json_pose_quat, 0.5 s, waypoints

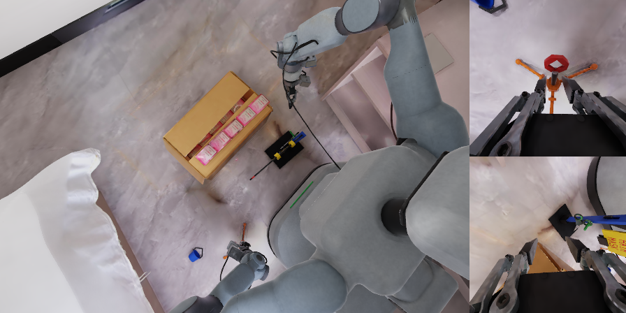R 359 -291 225, -35 19 -92, -66 64 39, 59. L 79 382 71, 12 10 -99, 22 -97 -7, 30. Camera 289 177 1285, 9 -10 -99, -75 -66 0
{"right": {"position": [0.359, -0.291, 0.225], "rotation": [0.127, 0.391, -0.898, -0.161], "gripper": 0.059}, "left": {"position": [0.079, 0.382, 0.071], "rotation": [0.043, -0.991, -0.111, -0.065], "gripper": 0.030}}

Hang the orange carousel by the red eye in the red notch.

{"right": {"position": [0.366, -0.286, 0.232], "rotation": [0.086, 0.448, -0.873, -0.172], "gripper": 0.076}, "left": {"position": [0.079, 0.385, 0.071], "rotation": [0.068, -0.987, -0.133, -0.063], "gripper": 0.000}}
